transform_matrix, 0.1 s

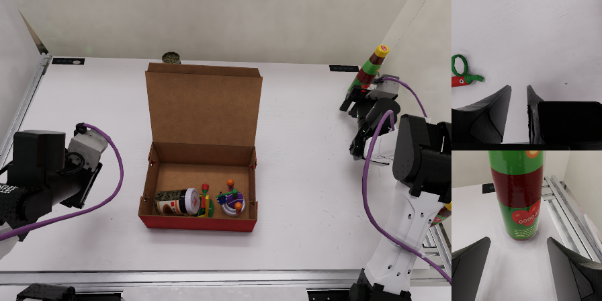R 586 -456 48, 97 -24 -5, -24 -97 -2, 71. L 251 302 109, 60 1 -80, -35 -90 -27, 22. Camera -1 5 702, 51 -4 -86, -2 -100 4
right matrix: 0.047 -0.238 0.970 0.586 -0.029 -0.971 -0.237 -0.456 0.998 -0.017 -0.052 0.048; gripper: 0.071
left matrix: 0.723 -0.348 0.596 0.251 -0.442 -0.897 0.013 0.302 0.530 -0.273 -0.803 0.109; gripper: 0.022

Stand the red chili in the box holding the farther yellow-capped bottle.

right matrix: 0.003 -0.255 0.967 0.587 -0.003 -0.967 -0.255 -0.459 1.000 -0.002 -0.004 0.074
left matrix: 0.714 -0.058 0.698 0.260 -0.232 -0.960 0.157 0.339 0.661 -0.273 -0.699 0.105
